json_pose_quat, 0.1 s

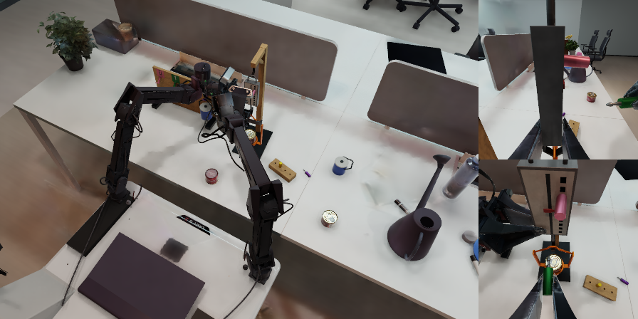R 363 -28 302, 81 15 -57, 18 -98 0, 10. L 455 8 281, 12 -99 -1, -99 -12 2, 18. Camera -399 -448 1189, 53 30 -80, 49 -87 0
{"right": {"position": [0.363, -0.028, 0.302], "rotation": [0.040, -0.883, -0.082, -0.461], "gripper": 0.010}, "left": {"position": [0.455, 0.008, 0.281], "rotation": [0.472, 0.538, -0.465, 0.522], "gripper": 0.018}}

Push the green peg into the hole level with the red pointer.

{"right": {"position": [0.379, -0.036, 0.322], "rotation": [0.028, -0.870, -0.058, -0.489], "gripper": 0.000}, "left": {"rotation": [0.472, 0.537, -0.466, 0.521], "gripper": 0.000}}
